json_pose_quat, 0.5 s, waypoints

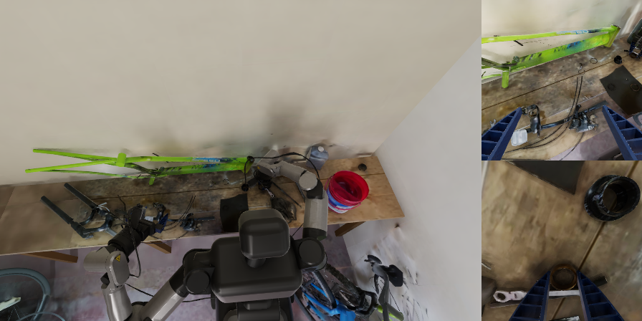R 456 -113 16, -4 8 -100, 91 42 -1, 33. L 241 409 325, 75 -32 -57, -39 -92 2, 102. Camera -99 45 1293, 51 -3 -86, -9 -100 -2
{"right": {"position": [0.456, -0.113, 0.016], "rotation": [0.040, -0.539, -0.841, -0.022], "gripper": 0.033}, "left": {"position": [0.241, 0.409, 0.325], "rotation": [0.098, 0.871, -0.172, 0.451], "gripper": 0.102}}

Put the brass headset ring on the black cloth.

{"right": {"position": [0.449, -0.100, 0.045], "rotation": [0.037, -0.537, -0.843, -0.023], "gripper": 0.021}}
